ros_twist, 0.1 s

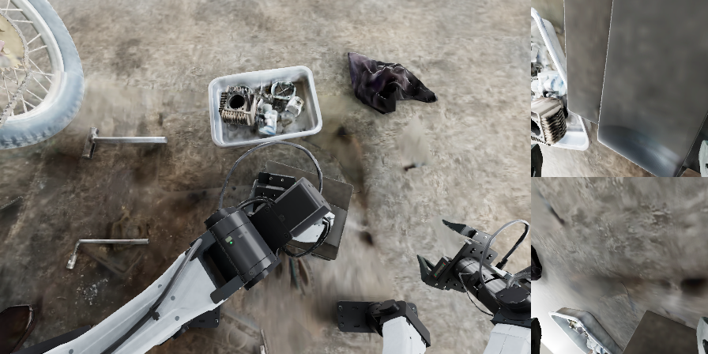R 181 -355 153, 59 6 -80, -75 39 -53, 97. L 253 6 233, 46 -10 -88, -87 13 -47, 97. Camera 157 3 726, 30 5 -95, 1 -100 -5

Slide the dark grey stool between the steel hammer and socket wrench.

right_twist: {linear: {x: -0.010, y: -0.096, z: 0.068}, angular: {x: -0.26, y: -0.02, z: -0.22}}
right_gripper: {position: 0.098}
left_twist: {linear: {x: -0.033, y: -0.107, z: 0.000}, angular: {x: 0.01, y: -0.09, z: -0.11}}
left_gripper: {position: 0.098}
